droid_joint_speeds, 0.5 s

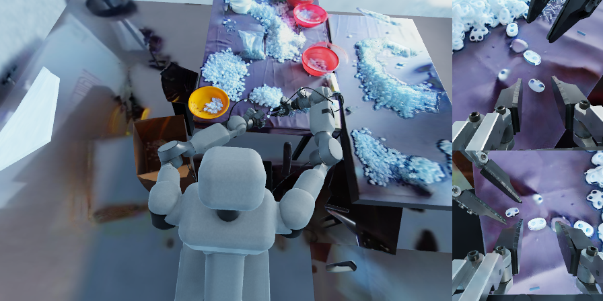R joints 10 58 -29 28 18 -3 -83, 681 -225 42, 15 65 -74, 97 -23 -1, 34. L joints 7 -79 40 -74 -61 35 -13, 653 -182 10, 57 -55 -61, -70 -72 -1, 28. Camera -180 2 1174, 46 2 -89, 7 -100 1

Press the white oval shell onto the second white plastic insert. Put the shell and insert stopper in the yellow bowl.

[0.00, 0.00, 0.00, 0.00, 0.00, 0.00, 0.00, 0.66, -0.26, 0.10, 0.25, 0.21, 0.06, -0.18, 0.68, 0.71]
